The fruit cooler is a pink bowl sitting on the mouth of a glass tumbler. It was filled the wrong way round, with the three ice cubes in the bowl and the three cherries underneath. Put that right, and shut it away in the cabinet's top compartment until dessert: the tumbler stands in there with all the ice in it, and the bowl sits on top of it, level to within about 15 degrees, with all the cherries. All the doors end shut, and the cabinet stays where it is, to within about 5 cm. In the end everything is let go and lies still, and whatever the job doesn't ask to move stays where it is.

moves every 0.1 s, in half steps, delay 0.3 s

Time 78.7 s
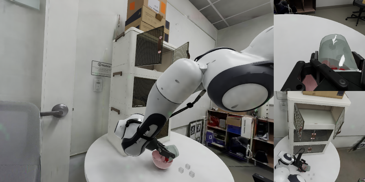C502 R556591406588544517521497402075e559489324

R496484518508498497490
R500492510
R501496502
hold
hold
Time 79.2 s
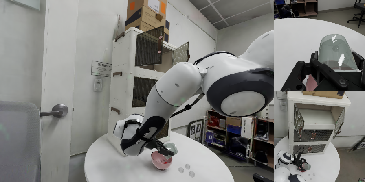C502 R555589410589541520522500402075e560491325

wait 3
R502500499498500504490
R503498498496500508490
R508498501495500519490
R514498502492500532490
R522496498489500544490
R527490489483502554490
R532484480480502559490
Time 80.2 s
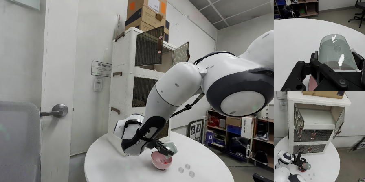C502 R555589411588543521523501403075e560489325

R536480474478502560490
R537476469478502560490
R535474467478502563490
R531476471478500563490
R526476475479500564490
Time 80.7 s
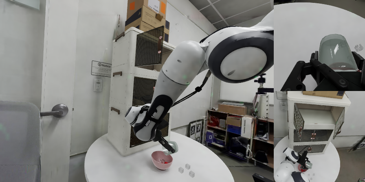C502 R559588415573566519523503403075e562470325

R518482481479500564490
R509488485481500566490
R499494493481498566490
R494498499483498566490
R491498507485498565490
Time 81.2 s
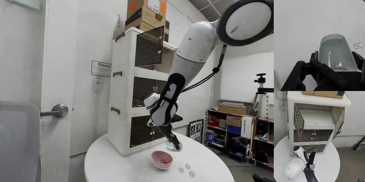C502 R564586416547587511521501402075e572451329

R490496513488498565490
R490494516489498564490
R490490520492498562490
R491488525494498561490
R493488526496498559490
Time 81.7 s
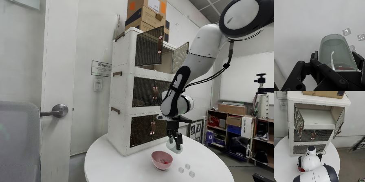C502 R565589418513599500521497402075e586441343

R494488528494498558490
R495490532496500556490
R495498539498500555490
R492510542496500556490
R490532543495500555490
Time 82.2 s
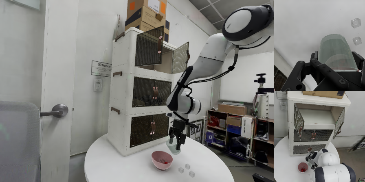C502 R564590422477597491522496402075e604440358

R489546544495500552490
R488542540498500540490
R486542534499500531490
R482536529501500524490
R478528524500502520490
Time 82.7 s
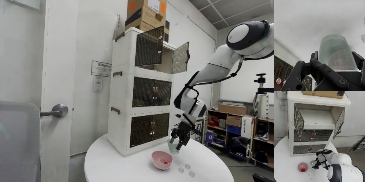C502 R566593427448584486522497403075e621446369

R482522522501502517490
R486514518503502513490
R491512517504502512490
R492510516505502509490
R493512513505502509490
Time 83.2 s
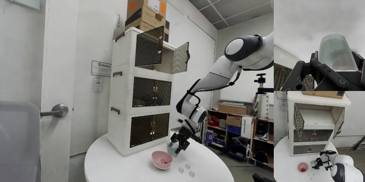C502 R565600430439577483523497403075e626456376

R494510512503502508490
R494508512503502508490
R496506511503502508490
R497506510505502506490
R498506507504502505490
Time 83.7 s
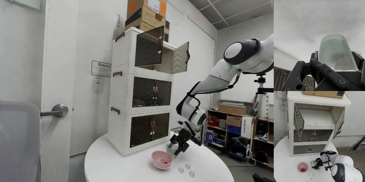C502 R564603431437576483523497403075e627459377

R498506507504502505514
R498506507504502505514
R499506506505502503514
R499506506504502502507
R501504504
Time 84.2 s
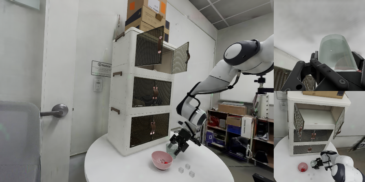C502 R564603431436575483523498403078e627460378

R501502504
R501500504
hold
hold
hold
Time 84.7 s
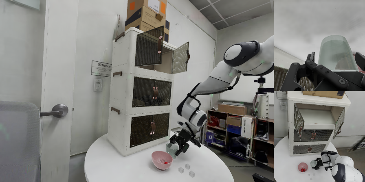C502 R563604431434574484522499403089e628461378

hold
hold
hold
hold
hold
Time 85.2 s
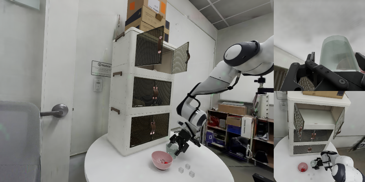C502 R563604432435574485522500402089e628460378

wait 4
R503494498
R504490499
R510474500
R516460500
R523442500500496497500
R528430496502492493500
R529428485503484485500
R526432475504476479500
R520442464505470471500
R514452456507466467500
R511460453509464463500
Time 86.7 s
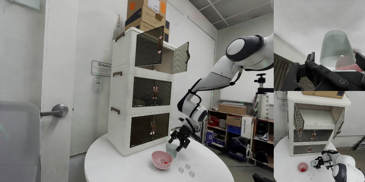C502 R566597434438577486525503403089e627454375

R516464455510464461500
R524468456514468459500
R530472457515472458500
R540478451518480455500
R547484446523488454500
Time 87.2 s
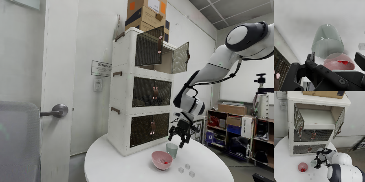C502 R567591428457588481547503412089e619445368

R553490441526494455460
R556494436527498456460
R553502438523500464460
R547508446517502474465
R541510458512502480474
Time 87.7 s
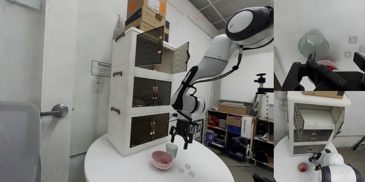C502 R572590420484598489557501418080e608438358

R536510472507504487484
R529510482504504492494
R523510490503502495500
R519510492
R515512493
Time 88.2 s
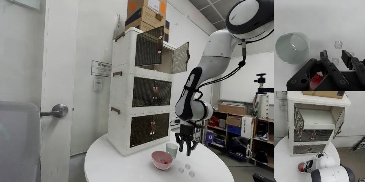C502 R578593411498600498558500418039e600436351

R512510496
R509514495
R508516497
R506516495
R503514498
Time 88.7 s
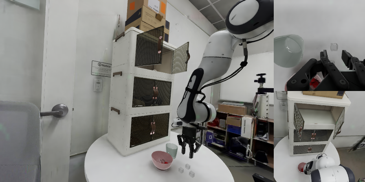C502 R580595409499600499558500418039e600436351

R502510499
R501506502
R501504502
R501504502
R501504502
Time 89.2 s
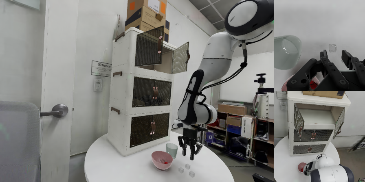C502 R581597408500600500558500418039e599437351

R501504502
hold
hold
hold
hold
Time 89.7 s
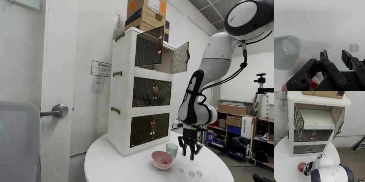C502 R581597408500600500558500418039e599437352

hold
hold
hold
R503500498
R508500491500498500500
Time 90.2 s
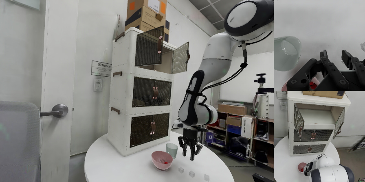C502 R582597408500600500557500418039e600437352

R520500477500492500500
R532502463500488500500
R545500447500482500507
R555496437500478500507
R558490434500478500500
R553484438498478501500
R545480447498480501500
R532478463498484501500
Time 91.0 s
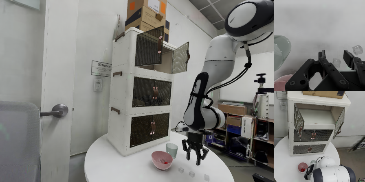C502 R587600402501600500562500422047e602437353

R527478469498486501500
R522480473500488500500
R520482474500488500500
R522484476500490500500
R520484477500490500500
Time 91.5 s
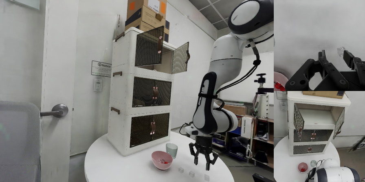C502 R594600394501600500568499427047e606435354

R518484484500492503500
R518484484500490503500
R518484484498490501500
R519484485500492500500
R514484489500492500500
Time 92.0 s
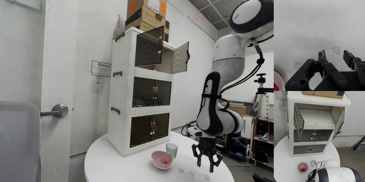C502 R596600391500600500571500429047e607434354

R511484491500494500500
R508484494
R508484494
R508484494
R508484494
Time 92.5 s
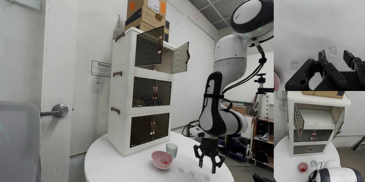C502 R597600390500600500572500430047e608434354

R508486497
R506490498
R504494499
hold
hold
hold
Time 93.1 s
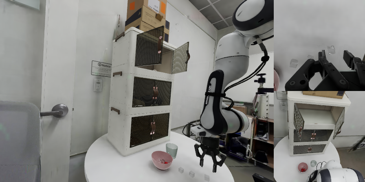C502 R598598389500600500573500432047e609432353

hold
hold
hold
hold
hold
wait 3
